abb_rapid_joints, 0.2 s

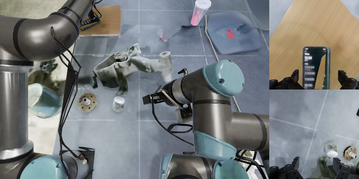R joints 87 -130 142 -111 -69 -16, 261 -69 198, 16 35 -92, -26 92 30, 76. L joints 83 -32 45 -103 -90 -132, 854 300 60, 0 0 -100, -83 -56 0, 87. Camera 73 2 748, 39 1 -92, 1 -100 -1
T_ROB_R: MoveAbsJ [86.6,-130.1,142.0,-110.6,-69.0,-15.9], vmax, fine, tool0;
T_ROB_R: g_MoveTo 76.0;
T_ROB_L: MoveAbsJ [82.7,-32.0,44.5,-102.7,-90.0,-131.8], vmax, fine, tool0;
T_ROB_L: g_MoveTo 87.2;

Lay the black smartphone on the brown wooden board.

T_ROB_R: g_MoveTo 76.1;
T_ROB_L: MoveAbsJ [82.1,-40.2,46.5,-96.6,-90.0,-132.5], vmax, fine, tool0;
T_ROB_L: g_MoveTo 87.6;
